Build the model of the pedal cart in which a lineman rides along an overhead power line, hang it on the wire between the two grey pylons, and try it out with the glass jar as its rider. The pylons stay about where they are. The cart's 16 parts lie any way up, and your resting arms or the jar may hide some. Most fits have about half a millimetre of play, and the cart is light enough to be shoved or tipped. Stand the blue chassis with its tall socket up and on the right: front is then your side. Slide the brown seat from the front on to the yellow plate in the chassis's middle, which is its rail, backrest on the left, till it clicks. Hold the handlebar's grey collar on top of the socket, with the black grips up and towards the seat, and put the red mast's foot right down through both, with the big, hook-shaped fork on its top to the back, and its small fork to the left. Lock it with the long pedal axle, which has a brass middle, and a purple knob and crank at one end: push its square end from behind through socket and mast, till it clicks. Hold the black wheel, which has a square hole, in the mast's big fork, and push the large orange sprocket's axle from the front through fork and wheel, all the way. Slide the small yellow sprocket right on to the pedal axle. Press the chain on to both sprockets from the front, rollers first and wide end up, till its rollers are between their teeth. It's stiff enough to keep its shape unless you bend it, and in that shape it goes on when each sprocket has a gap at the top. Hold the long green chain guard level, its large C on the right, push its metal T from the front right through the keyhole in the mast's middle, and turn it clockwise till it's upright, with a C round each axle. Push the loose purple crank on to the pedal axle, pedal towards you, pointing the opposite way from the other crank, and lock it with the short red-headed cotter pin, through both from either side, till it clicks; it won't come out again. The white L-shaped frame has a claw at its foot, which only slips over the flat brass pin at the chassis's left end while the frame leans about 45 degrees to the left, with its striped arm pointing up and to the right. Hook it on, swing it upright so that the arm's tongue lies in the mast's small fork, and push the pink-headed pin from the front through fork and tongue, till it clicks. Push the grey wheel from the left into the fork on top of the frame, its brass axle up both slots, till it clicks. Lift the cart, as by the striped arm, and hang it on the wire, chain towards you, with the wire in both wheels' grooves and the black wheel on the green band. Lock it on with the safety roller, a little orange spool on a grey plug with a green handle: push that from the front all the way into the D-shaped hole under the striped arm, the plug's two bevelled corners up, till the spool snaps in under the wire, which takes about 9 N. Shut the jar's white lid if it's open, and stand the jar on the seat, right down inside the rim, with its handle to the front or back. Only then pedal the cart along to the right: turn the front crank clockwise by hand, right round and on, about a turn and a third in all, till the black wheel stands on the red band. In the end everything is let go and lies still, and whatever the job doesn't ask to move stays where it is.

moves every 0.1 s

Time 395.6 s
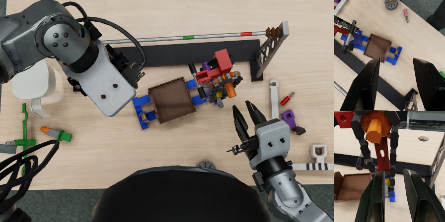C579 R534666287468526591595508531019e575630216 L482647284540588473425514435038e441587262

L471519485499492494500
L482513489499495495500
L481514490500494498500
L478518489500492499500
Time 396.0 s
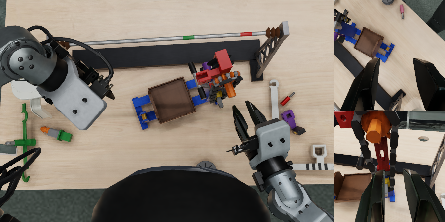C579 R534666287468526591595508531019e575630216 L473653281546586477433516427038e435590257

L471522487500489500500
L482516490500493500500
L481516491500493502500e490509486
L477520491500490504500e490509485
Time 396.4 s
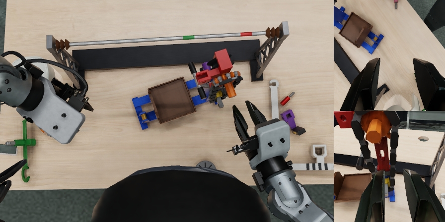C579 R534666287468526591595508531019e575630216 L463660276546587482443514419038e431593251

L474521493502488505500
L475521496503487507500
L472524493502486509500
L477520493500488508500
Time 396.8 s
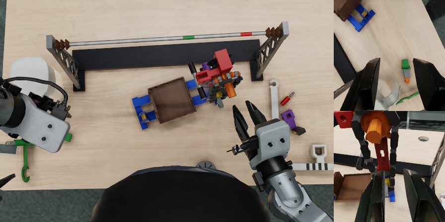C579 R534666287468526591595508531019e575630216 L453668274540591492456512411038e428595246

L476521493501488510500
L474524493501486512500
L480518493500490510500
L481518494500489511500
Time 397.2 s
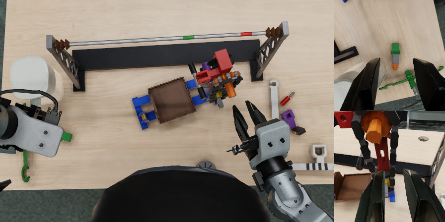C579 R534666287468526591595508531019e575630216 L445674273529596499468509406038e427595244

L477520495501487513500
L473524494501485516500
L472524494501484517500
L474523495501485518500e500511504
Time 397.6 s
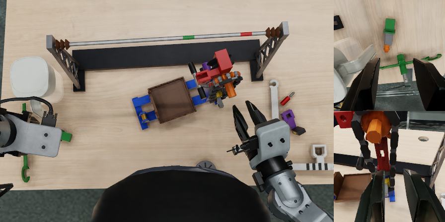C579 R534666287468526591595508531019e575630216 L436682271509599504483506402038e427597245

L475520495500485517500e501512505
L485511500502490511500
L489507505503492510500
L488509500501492509500
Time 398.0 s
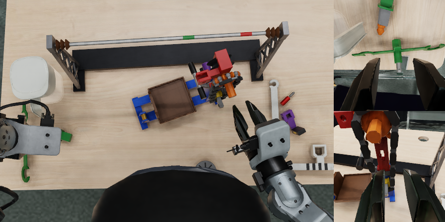C579 R534666287468526591595508531019e575630216 L430687271493600506494506400038e428600247

L488511498500491509500
L489509498500492508500
L492505498500495505500
L494504498500496504500
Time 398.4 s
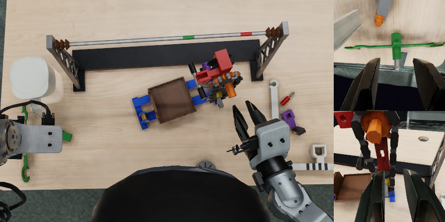C579 R534666287468526591595508531019e575630216 L427690271485599506500506400038e429602250

L494504498500496504500
L493506497500495506500
L494505497500496505500
L495504497500496504500
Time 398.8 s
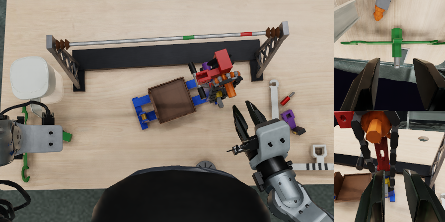C579 R534666287468526591595508531019e575630216 L425691271479598506503506400038e430604251

L495504498500496503500
L497503498499497502500
L498502498
L500501497
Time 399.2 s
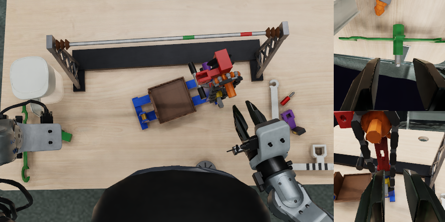C579 R534666287468526591595508531019e575630216 L424692271476597505506507400038e430605252

L501501497
L501501497
L502502497
L502502497
L502501497
L501501497
L501501497
L501501497
L501501497
L501501497
L501501497
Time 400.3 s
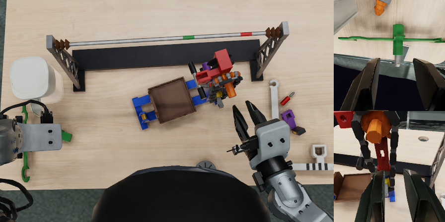C579 R534666287468526591595508531019e575630216 L424692271476597505506507400038e430605252

L500501498
hold
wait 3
L498507499501500500500
L496514500
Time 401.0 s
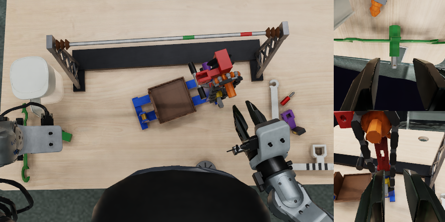C579 R534666287468526591595508531019e575630216 L424693270476597504507506400038e430606252

L496512502
L496509504502500501500
L496509503
L496510502
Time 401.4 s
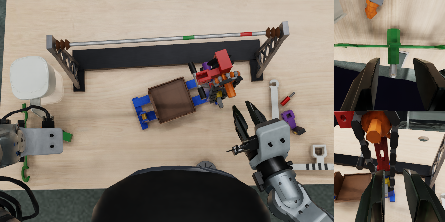C579 R534666287468526591595508531019e575630216 L423698270476597505506507400038e431609253

L496508503
L497507503
L497507503
L497505503
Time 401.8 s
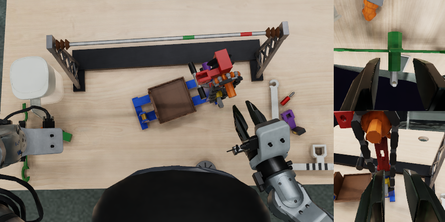C579 R534666287468526591595508531019e575630216 L422700270476597505506507400038e432612253

L497504502
L498504502
L499503501
L498501501
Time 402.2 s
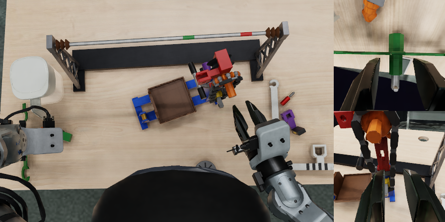C579 R534666287468526591595508531019e575630216 L422702271476597505506507400038e433613254

L498500501500500501462
L498500501500500501462
L498500500500500501476
L499499500500500501487
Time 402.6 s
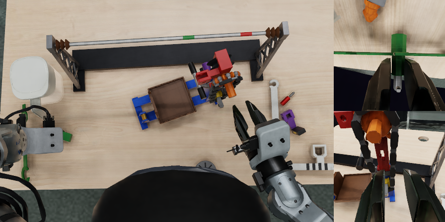C579 R534666287468526591595508531019e575630216 L422702271476597506506507400014e433613254

L499499500500500501487
L499500500500500500487
hold
hold
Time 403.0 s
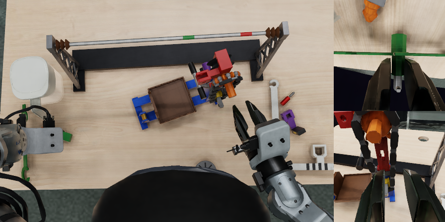C579 R534666287468526591595508531019e575630216 L422702271476597506506507400014e433613254

hold
hold
hold
R497500497500495505500 L499496500
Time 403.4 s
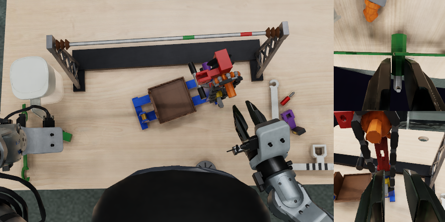C579 R533666287466525591594508532019e575629216 L421702271476597506507507400014e432613254

R494499494500489509500 L500492500
R496497490500485512500 L501485500
R498495487500484513500 L501481499
R499492484501485514500 L501481498
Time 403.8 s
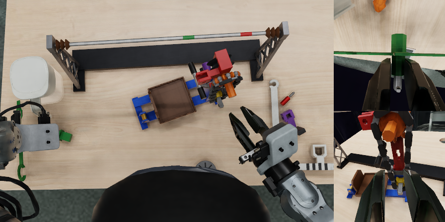C579 R531664283447519583585521549019e577628216 L421696272475597507508509401014e431608252

R500491483502486513500 L501485497
R501489481503486513500 L505490495502503497490
R502488481504485513500 L506493493506504494490
R502487481505485513500 L511494491511506489490
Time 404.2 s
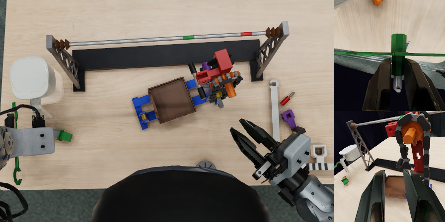C579 R530660276430505571569531566019e577627215 L421692270479597511508513401014e428604248

R502488481506486512500 L516494489514509485490
R500488484507486511520 L518494487514510483490
R497488487508486511520 L520495488515511483490
R493490492509486511511 L520495489515511484490
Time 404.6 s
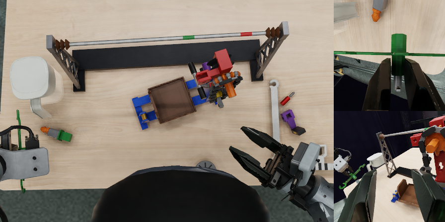C579 R528655271418488556550533580038e576629216 L426690265499596529502529404014e425601240

R490492496509487511500 L518494488515511484490
R489496500507490508500 L516493489515511485490
R490499503506492505500 L515493488515510485490
R493501503504495503500 L519487490516511489490
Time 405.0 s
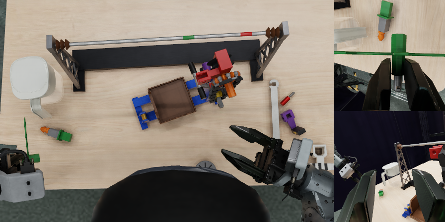C579 R524653271413475543536528589038e572633220 L431688262519587546497547412014e425601237

R495502504503497502500 L524482492517512493490
R498502503 L527478495519513497490
R500501503 L529479494518513499490
R501501502 L528480496518513500490
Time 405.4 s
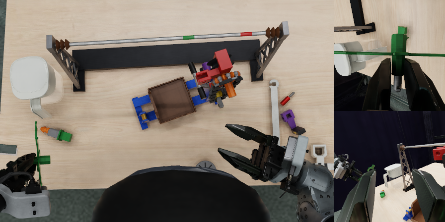C579 R523653271413473540533527590038e571635222 L439680262530573562487567427014e424600235

R501500502 L529480497519513501490
R501500502 L529481498519513501490
R501500502 L530481500519513501490
R501500502 L532481502518513501490
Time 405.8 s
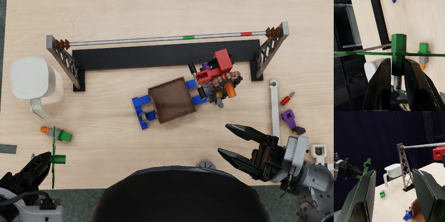C579 R523653271413473540533527590038e571635222 L448674264539557572476582447014e424601235

R501500502 L532482502518513501490e499508498
R501500502 L533483502518514501490
R501500502 L535481508521514500490
L537479513522515499490
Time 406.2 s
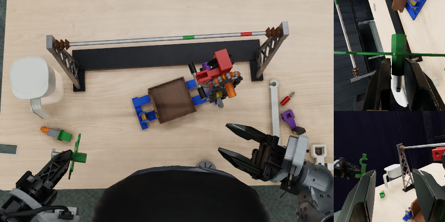C579 R523653271413473541534527590038e571635222 L459669265550542575468590470014e424605235

L535482508520514498490
L536483507519514498490
L537484506519514497490
L538484506519514496490
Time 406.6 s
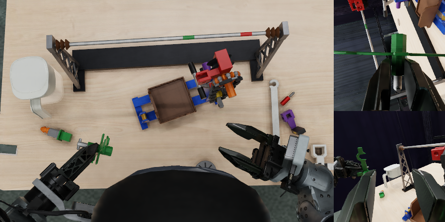C579 R523653271413473541534527590038e571635222 L471664268564524573468595497014e426611239

L538485506519514495490
L538485507519514495490
L540484508519513494490e509520508
L526488505512509496490e505513503
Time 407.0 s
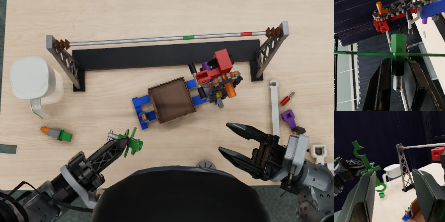C579 R523653271413473541534527590038e571635222 L485660271576505565475595521014e429619243

L526488505512508496490
L532487507513509495490
L531488506512509495490
L530487506512508495490
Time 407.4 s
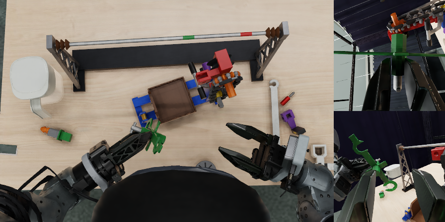C579 R523653271413473541534527590038e571635222 L494657274582493557482592535014e432624246

L531486505511507494490
L532486505511506494490
L525488505509505496490
L520489504507504496490
